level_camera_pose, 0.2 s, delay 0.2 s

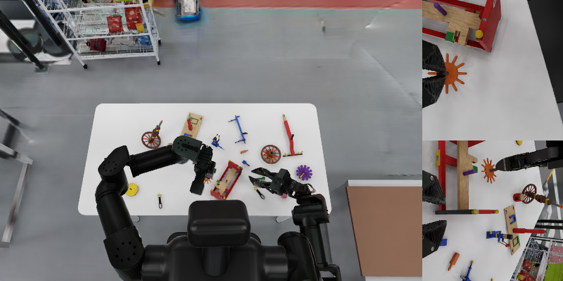R 175 1253 335, -75 50 44, 51 1 86, 23. L -36 1263 332, 0 100 0, -96 1 27, 5. Camera 1346, -1 93 37, 100 1 0
R544813334425550544551501586023 L491816333500600500404501527005

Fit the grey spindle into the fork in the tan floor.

R544813334425549544551501586022 L493818332500600499404500527000
